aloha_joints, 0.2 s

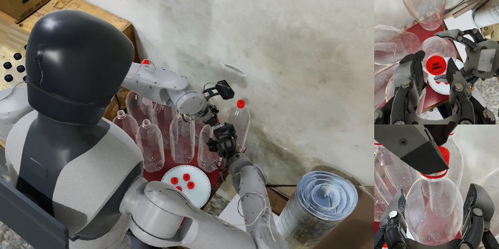R joints -45 -26 19 -92 -40 -25 -26, 449 -142 268, 50 87 -6, 87 -50 0, 86. L joints 0 -90 -6 -84 14 53 -65, 447 -142 333, 44 -24 -86, -48 -88 0, 29. Camera -210 -459 1356, 47 31 -82, 55 -83 0
[-0.004, -1.569, -0.101, -1.465, 0.244, 0.924, -1.135, 0.24, -0.781, -0.462, 0.329, -1.612, -0.705, -0.434, -0.459, 0.71]

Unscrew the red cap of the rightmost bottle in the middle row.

[0.013, -1.568, -0.116, -1.468, 0.273, 0.904, -1.153, 0.36, -0.781, -0.459, 0.329, -1.610, -0.704, -0.433, -0.458, 0.61]
